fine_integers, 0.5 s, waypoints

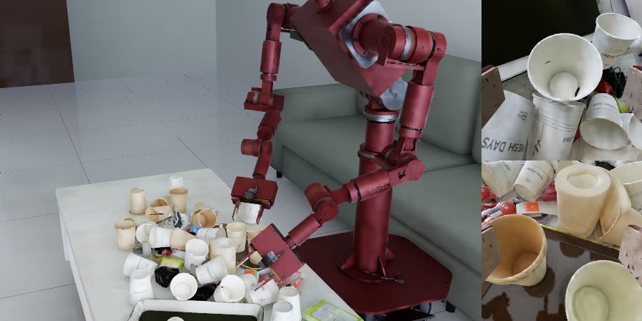R 362 93 137, 52 62 -58, 77 -64 0, 74. L 466 392 114, 72 -19 -66, 45 -59 67, 74. Camera 964 1673 955, -33 -88 -34, -94 35 0
36161,9274,13712,-22620,-10508,-11574,7384,46614,39169,11394,22513,10114,8633,7351

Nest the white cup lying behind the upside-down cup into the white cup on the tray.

51091,-17389,15981,-25828,-2957,-12804,7400,46643,39099,11463,22487,10086,8653,7400
